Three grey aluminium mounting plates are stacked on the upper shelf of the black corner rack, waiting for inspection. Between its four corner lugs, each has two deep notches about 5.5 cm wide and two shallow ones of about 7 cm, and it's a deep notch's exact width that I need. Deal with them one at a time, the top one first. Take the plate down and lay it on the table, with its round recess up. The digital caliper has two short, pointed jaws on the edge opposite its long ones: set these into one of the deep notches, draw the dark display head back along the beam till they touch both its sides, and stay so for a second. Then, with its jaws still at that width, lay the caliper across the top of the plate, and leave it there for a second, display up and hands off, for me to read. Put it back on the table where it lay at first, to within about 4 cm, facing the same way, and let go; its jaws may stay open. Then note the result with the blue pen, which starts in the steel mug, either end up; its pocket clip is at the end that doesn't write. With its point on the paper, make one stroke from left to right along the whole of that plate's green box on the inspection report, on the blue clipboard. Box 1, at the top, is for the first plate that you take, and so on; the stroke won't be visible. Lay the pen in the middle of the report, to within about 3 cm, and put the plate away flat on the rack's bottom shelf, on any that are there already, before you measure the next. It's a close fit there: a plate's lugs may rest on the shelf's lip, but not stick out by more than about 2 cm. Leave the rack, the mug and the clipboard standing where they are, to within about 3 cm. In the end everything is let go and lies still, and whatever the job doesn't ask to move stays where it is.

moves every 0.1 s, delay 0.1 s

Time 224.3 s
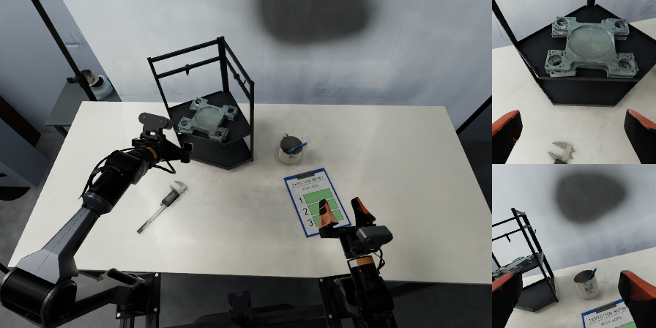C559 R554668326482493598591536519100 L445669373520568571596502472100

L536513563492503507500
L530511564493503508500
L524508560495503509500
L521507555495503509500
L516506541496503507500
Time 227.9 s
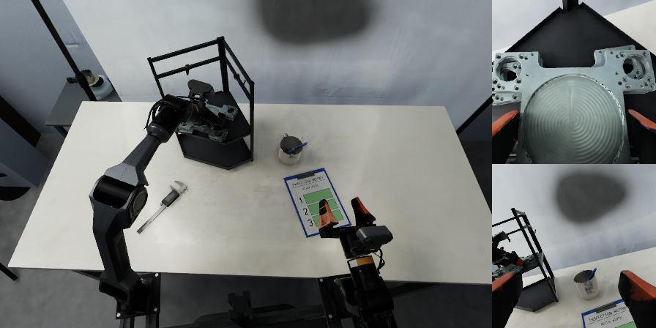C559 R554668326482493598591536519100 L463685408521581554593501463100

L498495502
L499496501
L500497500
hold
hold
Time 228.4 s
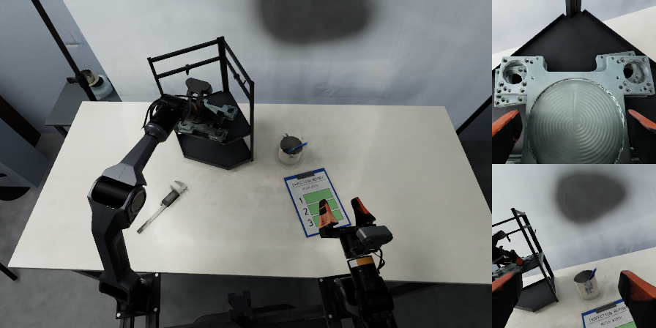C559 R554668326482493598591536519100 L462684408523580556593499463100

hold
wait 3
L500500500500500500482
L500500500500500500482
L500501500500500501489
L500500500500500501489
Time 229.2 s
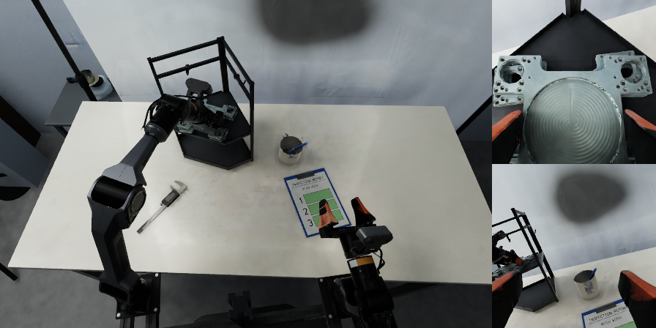C559 R554668326482493598591536519100 L462684408523580555593499463094

L500500500500500501489
L499492500
L499484500
L499477501
L500472502
L501477503
L501486502
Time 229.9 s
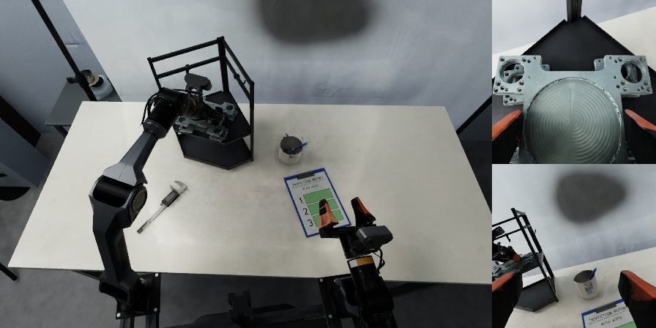C559 R554668326482493598591536519100 L462679408522581554593499464094

L500493502
L500496502
L501495502
L501494502
L500494502
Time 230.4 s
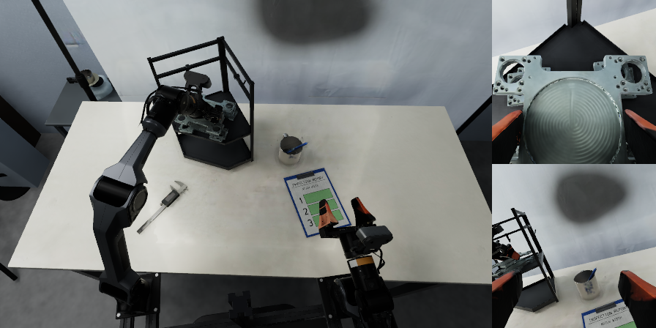C559 R554668326482493598591536519100 L462677408522581554593499464094

L501496502
L500497501
hold
hold
hold
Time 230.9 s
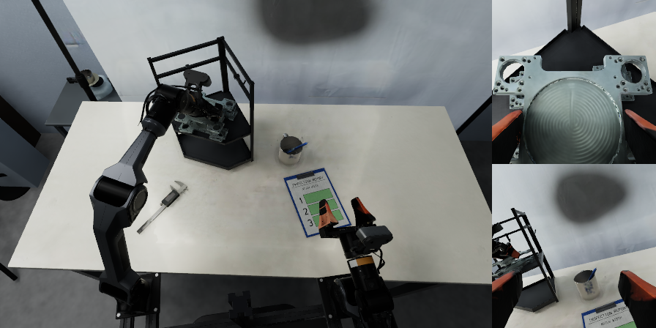C559 R554668326482493598591536519100 L462676408522580555593499464094

L499500489
L499500478
L498498460503500501490
L499493448506501502490
L501491440511503503490
L501491437514505504490
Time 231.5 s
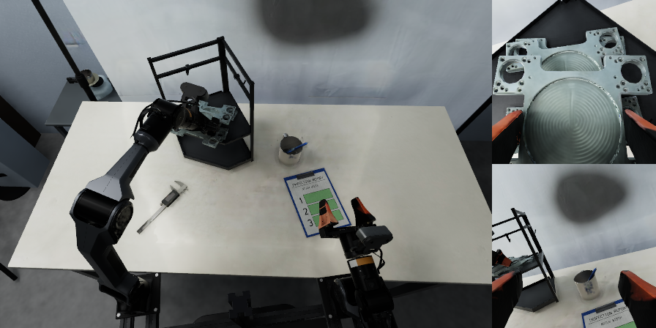C559 R554668326482493598591536519100 L460678396520582554593502463094

L503497435516509503490
L505502434517513503490
L513513436516517502490
L519522438514520501490
L527534444510523501490
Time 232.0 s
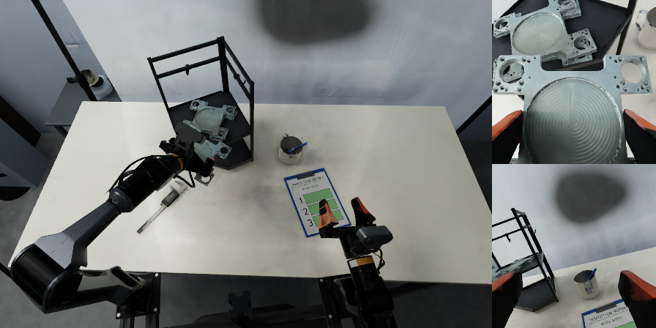C559 R554668326482493598591536519100 L459678368524571566586516452094

L532542449506525501490
L537548454502526500490
L539551456498526500490
L540553456494526499490
L540557455490526499490
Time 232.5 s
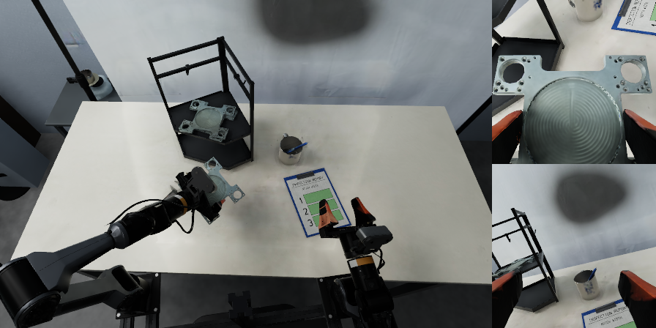C559 R554668326482493598591536519100 L470698344545568557561523424094

L534559459485523500490
L529559463482520500490
L519553473481513500490
L510548481481507500490
L503535492487502500490
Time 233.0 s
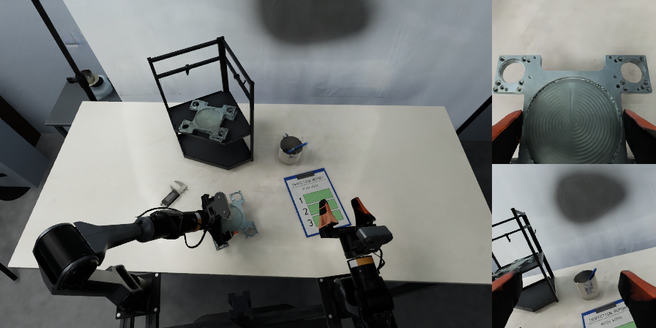C559 R554668326482493598591536519100 L481721330557578528536507407094

L501524497493499499490
L501517499497499499490
L500515499
L499512498
L498508497
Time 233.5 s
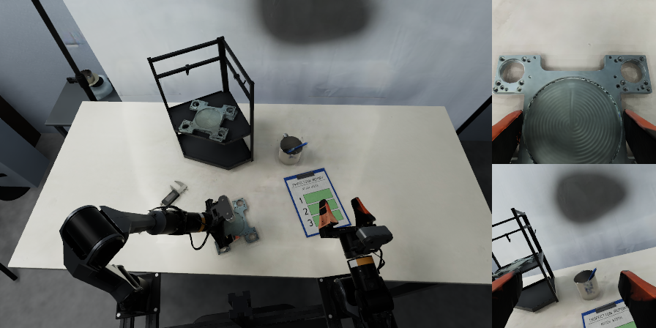C559 R554668326482493598591536519100 L483729330557580522535501406094

L497506496
L496506495
L496506495
L496506495
L496506495
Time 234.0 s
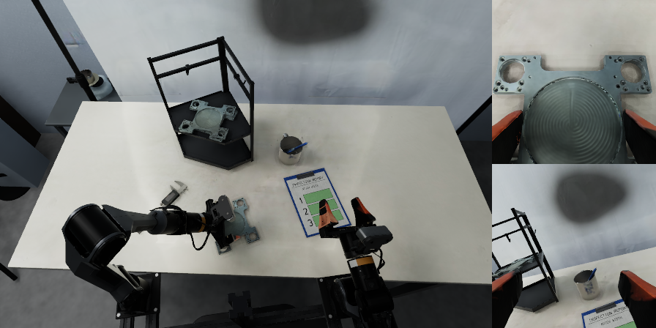C559 R554668326482493598591536519100 L483730330557579522536500407094

L497505496
L497505496
L497504497
L497504498
L497504498
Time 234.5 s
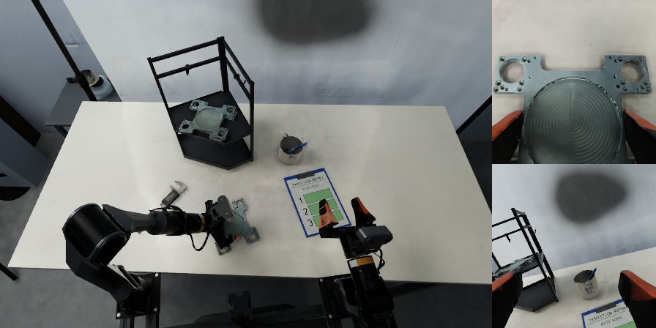C559 R554668326482493598591536519100 L483730329558579522536499407094

L498503498
L498503498
L498503498
L498503499
L498503499
L498502499
L498502499
L498502499
L498501500500499501514
L498501499500500501506
L498502499
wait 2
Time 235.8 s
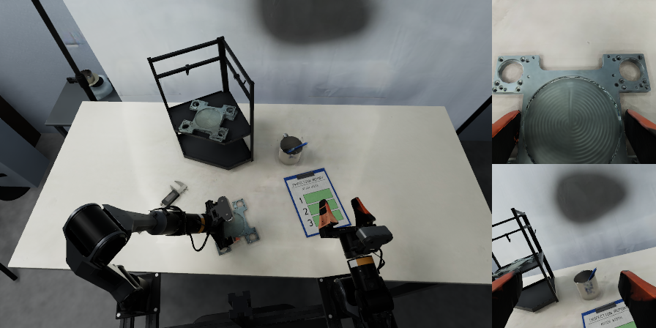C559 R554668326482493598591536519100 L483730329558579521535500406098

hold
L498496501
L498491501
L499485501
L500480503
L500470505507499498500
L501461508514501497500
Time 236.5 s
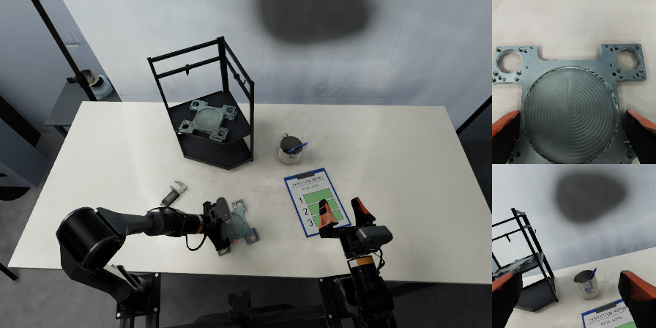C559 R554668326482493598591536519100 L480729327554582519535499406098

L491462508518502500500
L480469506518501503500
L466477505517499508500
L457482504516498511500
L452485504513496512500
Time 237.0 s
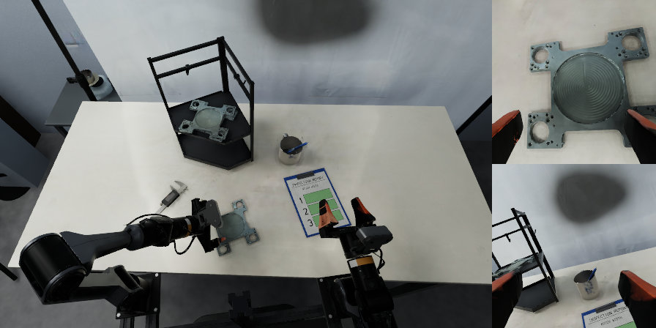C559 R554668326482493598591536519100 L471722328550580533531519407098

L455486505512495512500
L469486506507497507500
L467486505503495506460
L461486504501493506460
L454486502499489505461
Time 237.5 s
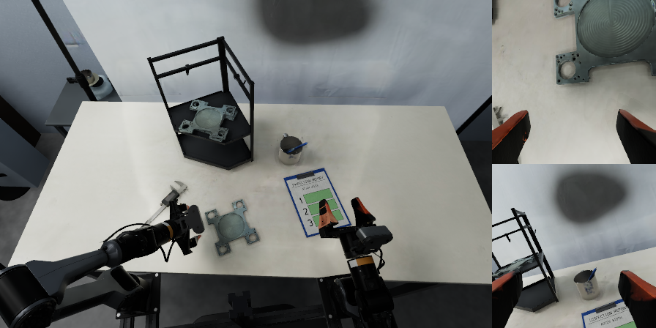C559 R554668326482493598591536519100 L450720328530584545530536412074

L451488501497486504480
L451488502495483501493
L451488503494481499500
L454486505494479494500
L455485508494477491500
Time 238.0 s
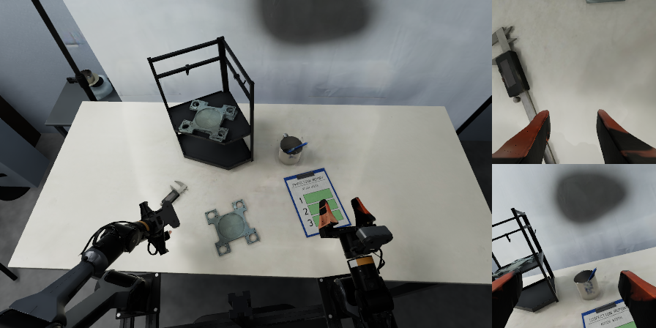C559 R554668326482493598591536519100 L427721326513591538548528417045

L459490509493477487500
L461496510492477484500
L470500510494481484500
L476500511496485486500
L486497511500492491500
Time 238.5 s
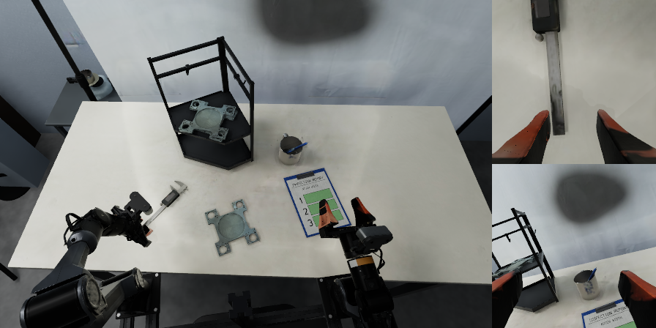C559 R554668326482493598591536519100 L412723325519595526575503434045

L491493512503496496500
L495491512504498500500
L495491512504499501500
L495491512505499501500
L494491512505499501500
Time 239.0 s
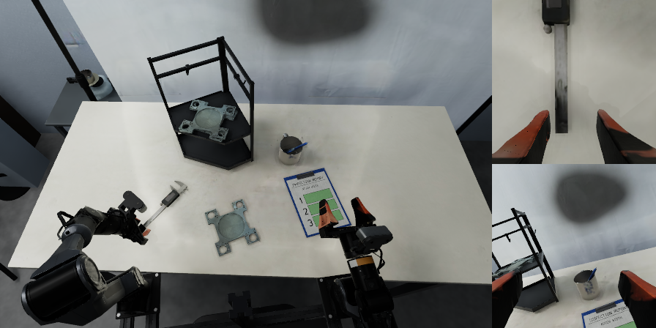C559 R554668326482493598591536519100 L410724325524594524578496437045

L496492510504499501500
L497494506
L498497503
L499498502
hold
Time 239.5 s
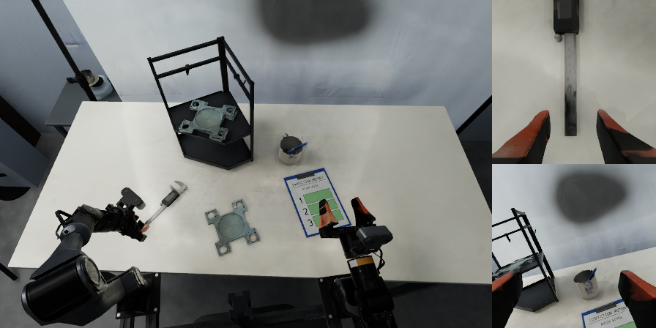C559 R554668326482493598591536519100 L409722328523593528578499438045

hold
hold
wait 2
L499507500500499500487
L499513501500499500487
L498516500500499501493
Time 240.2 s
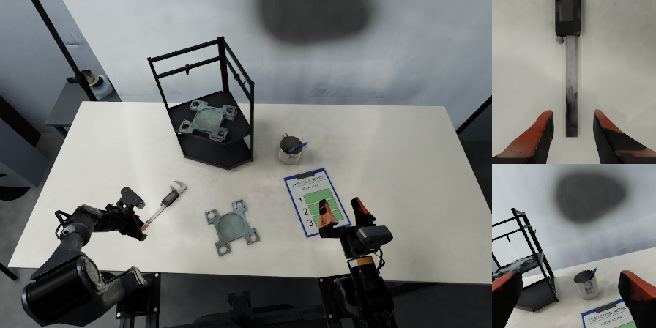C559 R554668326482493598591536519100 L409721328523593528579499438038

L498514499
L499513498
L500513498
L500514497
L500512497
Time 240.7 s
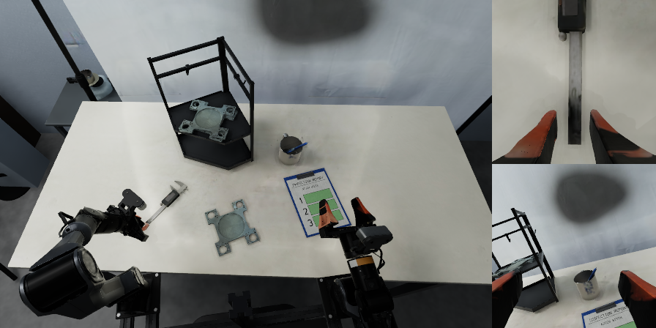C559 R554668326482493598591536519100 L409726329523593530579500439031

L500512497
L501512497
L501512496
L501509496
L501507496
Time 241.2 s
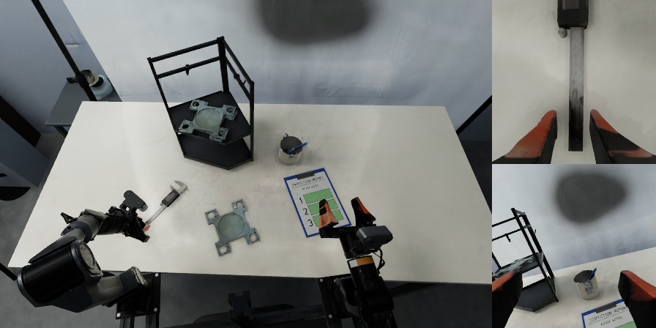C559 R554668326482493598591536519100 L409728329523593530579500439031

L501506496
L501506496
L501506496
L501505495
L501504496
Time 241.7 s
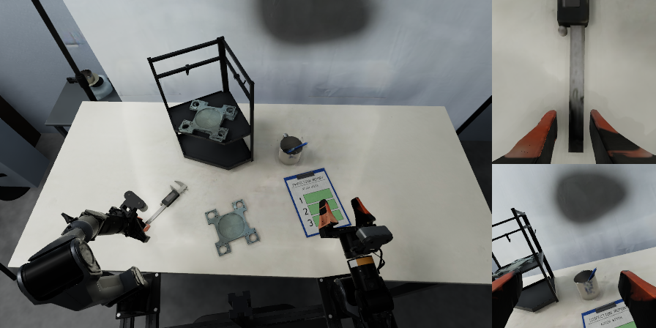C559 R554668326482493598591537519100 L409729329522593530579500439031

L501503498
hold
hold
hold
hold
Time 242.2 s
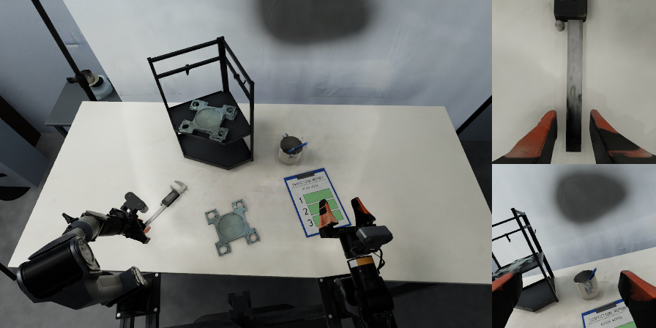C559 R554668326482493598591537519100 L409730328522593529579500439031

L500500500500500499468
L500499500500500500468
L500499500500500500483
L499499500500500500486
L499499500500500500486
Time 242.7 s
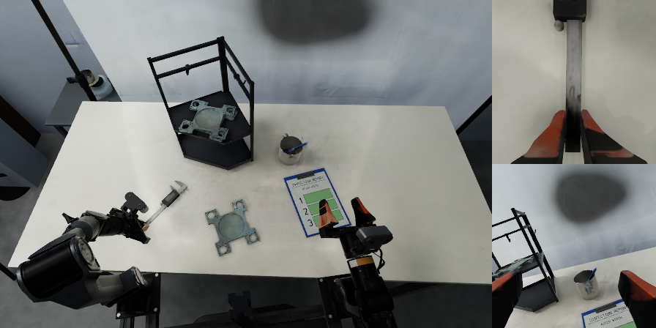C559 R554668326482493598591537519100 L409730328522593529579500439014

L499499500500500500486
L499494500
L499489500
L500484501
L500479502
L500484503
L500489502
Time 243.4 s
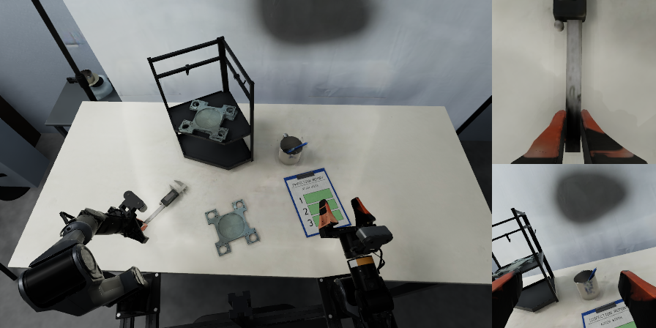C559 R554668326482493598591537519100 L409727328522594528579500438014

L500494502
L500495503
L499495504
L499495504
L499495503
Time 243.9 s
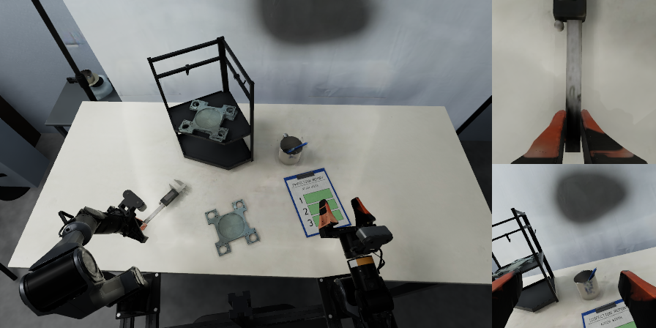C559 R554668326482493598591537519100 L409726328523593527579499438014

L500497502
hold
hold
hold
R497499504496499495480 L507500504500505500490
